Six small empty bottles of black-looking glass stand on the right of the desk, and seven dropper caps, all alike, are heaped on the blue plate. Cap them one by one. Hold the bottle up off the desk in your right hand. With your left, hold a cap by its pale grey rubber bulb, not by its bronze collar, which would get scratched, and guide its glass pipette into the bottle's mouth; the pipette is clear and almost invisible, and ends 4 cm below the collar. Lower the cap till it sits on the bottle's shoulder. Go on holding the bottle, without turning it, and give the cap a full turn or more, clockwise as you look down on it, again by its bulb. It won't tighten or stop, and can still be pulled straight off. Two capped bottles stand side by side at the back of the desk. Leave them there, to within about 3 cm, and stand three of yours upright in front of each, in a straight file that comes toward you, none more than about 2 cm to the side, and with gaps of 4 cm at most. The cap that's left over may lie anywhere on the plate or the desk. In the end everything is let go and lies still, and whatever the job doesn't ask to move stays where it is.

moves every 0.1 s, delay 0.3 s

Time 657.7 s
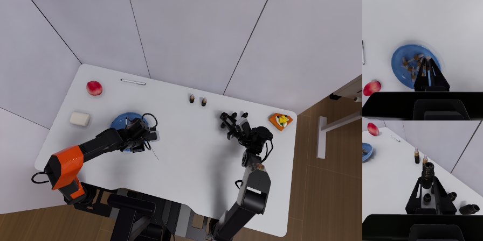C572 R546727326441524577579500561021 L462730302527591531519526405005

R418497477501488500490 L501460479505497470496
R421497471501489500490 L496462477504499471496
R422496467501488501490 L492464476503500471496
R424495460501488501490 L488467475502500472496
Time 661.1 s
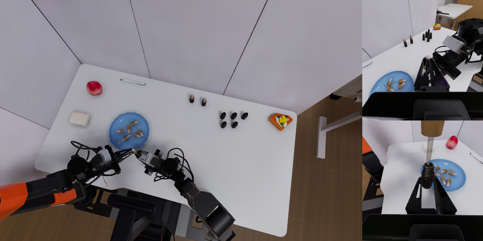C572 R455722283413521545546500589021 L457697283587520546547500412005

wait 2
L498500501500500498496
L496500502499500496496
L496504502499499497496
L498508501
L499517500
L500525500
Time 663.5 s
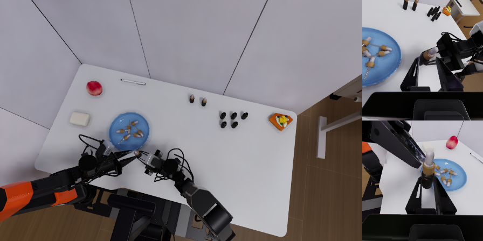C572 R454724283413520545546500589021 L453716281578547541562449440034

R501516501 L507502500461469505500
R501516501 L508504502463466506500
R501516501 L509507502467464508500
R501516501500501500490 L509509503469461510500
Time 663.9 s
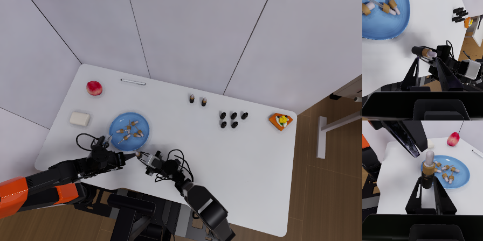C572 R455728283413520545546500589021 L452717281563570533574433500034

R501517501 L510511503473460512500
R501518500 L510513503475458514500
R501518500 L509517502479457516500
R501516500 L509520502482456517500
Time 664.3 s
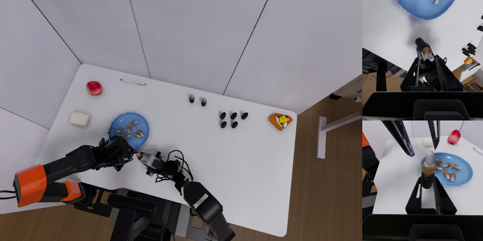C572 R454733283413519545546499589021 L454721281536591519554463576034

R501514501 L507518501488468513500
R501511501 L506514501493480510500
R501506501 L503506500497490504500
R501504501 L503501500
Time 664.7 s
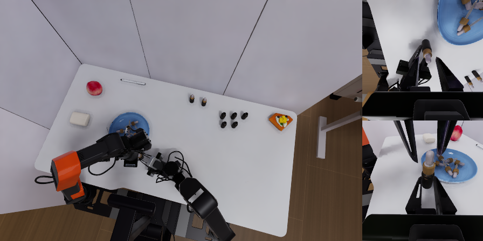C572 R454738282413519545546499589021 L455728282507600504500496600034

R501502501 L501498499
L501498499
L501498499
L501498499
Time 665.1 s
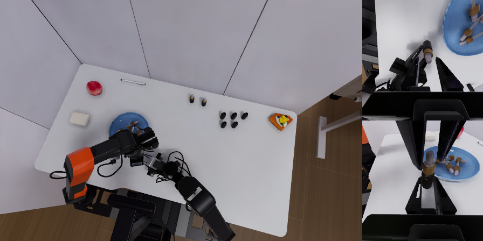C572 R454740282413520545546500589021 L456730282500600500487500599034

hold
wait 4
L499499502500500500486
L498498503500500500486
L499499502500500501472
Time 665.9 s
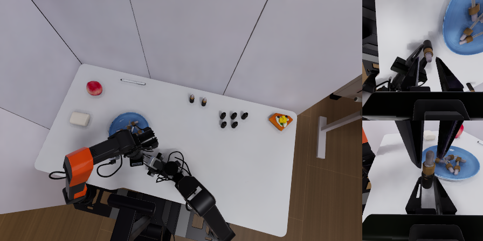C572 R455741283413520545546500589021 L456730282501600500487500599034

L499500501500500501479
L500501501500500500492
L499502501
L499502500500525501500
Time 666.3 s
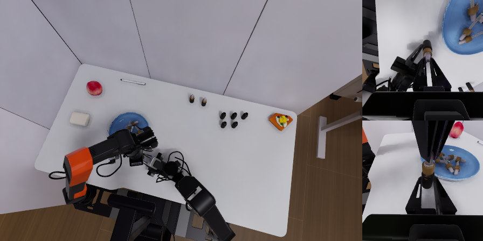C572 R455741283413520545546500589021 L456729282501600500487500599006

L499502500500549501500
L499501500500555500496
L499501500500556500496
L499501500500556500496
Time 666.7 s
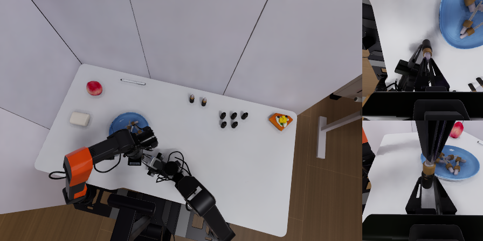C572 R455741283413520545546500589021 L456729282501600500513500599005

L500501500500555500496
L500501500500555500496
L500500501500556500496
L500500501500555500496
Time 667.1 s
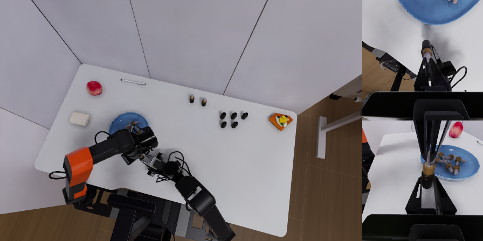C572 R455741283413520545546500589021 L456730282501600499578500563005

L499501500500555500496
L500501501500556500496
L500500501500556500496
L500500500500555500496
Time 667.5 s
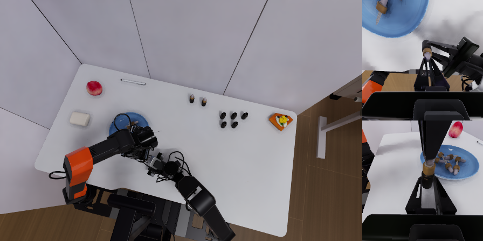C572 R455741283413520545546500589021 L456730282500600499596500472005

L501501500500555500496
L501501500500556500496
L500501500500556500496
L501500500500556500496
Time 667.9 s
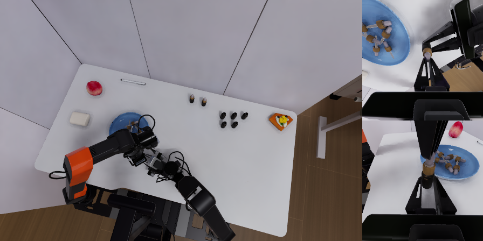C572 R455741283413520545546500589021 L456730282499600499551500414005

L501500500500556500496
L501500500499556500496
L501501500499556500496
L501501500500555500496
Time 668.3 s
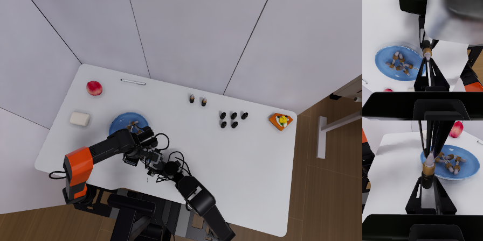C572 R455741283413520545546500589021 L455730282498600500458499409005

L501501499500555500496
L501500499500556500496
L501500500500556500496
L500501500500555500496
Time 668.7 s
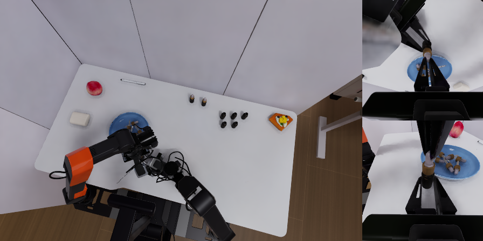C572 R455741283413520545546500589021 L456730283499600501404499473005

L500501499500556500496
L500500499499531500518
L500499499500506500518
L500500499500476500513
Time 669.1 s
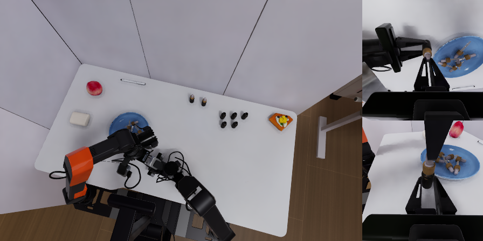C572 R455741283413520545546500589021 L456730283500600501417499556005

L500500500500451500500
L499500500500445500500
L500500500500445500500
L500500500500445500500
